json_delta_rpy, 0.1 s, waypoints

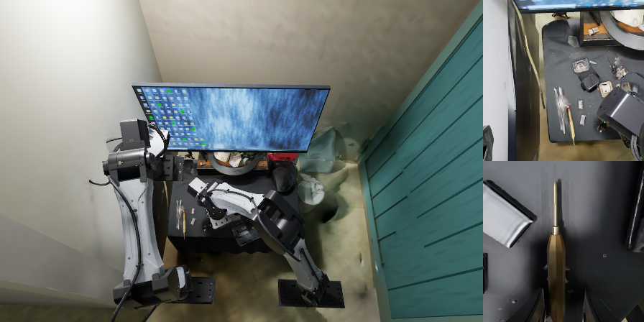R 234 107 15, -3 -2 -100, -89 -45 3, 27. L 282 257 322, 49 0 -87, 0 -100 0, 98. Camera -97 37 982, 53 -1 -85, 2 -100 2

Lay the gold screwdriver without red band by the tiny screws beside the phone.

{"right": {"position": {"x": 0.0, "y": -7.3, "z": 50.7}, "rotation": {"roll": 0.8, "pitch": -0.8, "yaw": 0.0}, "grip": 0.32}, "left": {"position": {"x": 0.0, "y": -0.1, "z": 0.1}}}
